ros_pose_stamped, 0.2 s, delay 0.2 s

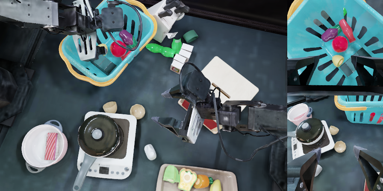R 40 -33 149, 3 85 -53, 97 -16 -20, 62. L 203 172 116, 37 -23 -90, -89 -37 -27, 62. Camera -102 -25 706, 27 7 -96, 24 -97 0
right_pose: {position: {x: 0.0400, y: -0.0326, z: 0.1493}, orientation: {x: -0.696, y: -0.529, z: -0.308, w: 0.375}}
right_gripper: {position: 0.0620}
left_pose: {position: {x: 0.2035, y: 0.1724, z: 0.1159}, orientation: {x: -0.797, y: 0.561, z: -0.225, w: 0.011}}
left_gripper: {position: 0.0620}

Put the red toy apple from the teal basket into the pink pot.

right_pose: {position: {x: 0.0395, y: -0.0442, z: 0.1813}, orientation: {x: -0.632, y: -0.566, z: -0.361, w: 0.387}}
left_pose: {position: {x: 0.2170, y: 0.1572, z: 0.1341}, orientation: {x: -0.793, y: 0.589, z: -0.155, w: -0.002}}
